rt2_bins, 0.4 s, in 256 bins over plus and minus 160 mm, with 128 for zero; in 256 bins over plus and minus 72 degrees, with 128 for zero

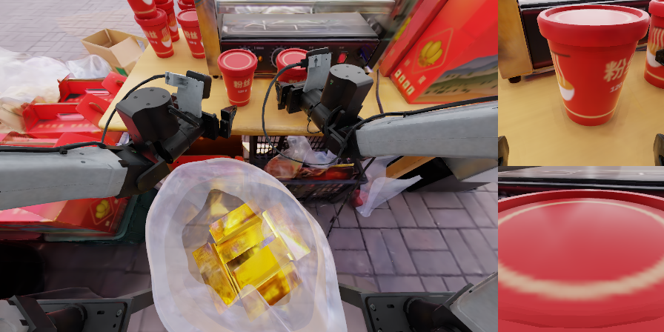R 537 -130 59, 94 31 -13, 31 -95 0, 85. L 451 75 58, 89 -43 -17, -43 -90 0, 98. Camera 109 -1 344, 49 -1 -87, -2 -100 1

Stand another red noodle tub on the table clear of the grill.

0 128 128 150 128 128 128 45 128 128 128 128 128 128 0
